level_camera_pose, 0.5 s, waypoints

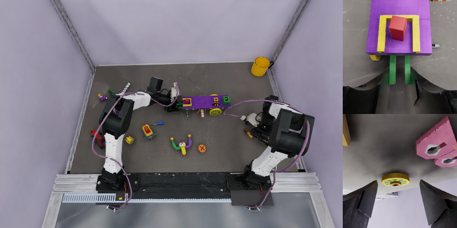R 467 935 365, 20 97 -15, 66 -2 75, 74. L 2 922 565, 87 48 5, 5 0 -100, 31. Camera 954, -4 87 49, 100 4 0
R617734341520597485566498575074 L501731391587548505505500400031

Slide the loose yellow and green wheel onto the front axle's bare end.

R617735340519597483566500575074 L501731391587548505505500400000
